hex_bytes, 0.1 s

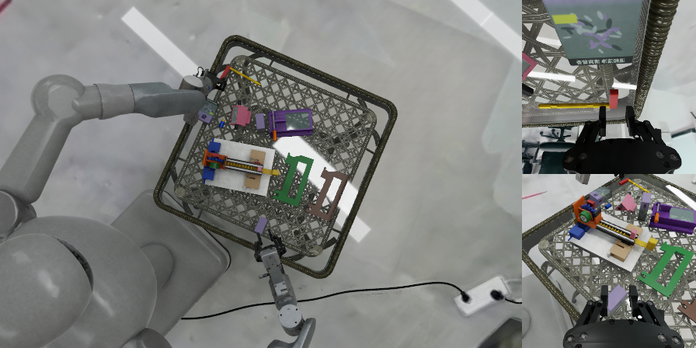R 11 1308 -48, -26 52 82, 95 -2 32, 25. L -140 1442 460, 24 86 44, -87 -1 49, 24. Camera 1491, 0 99 10, 100 0 0

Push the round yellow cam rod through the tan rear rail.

800800800800800800A667FC7F985980F8217F9A4B
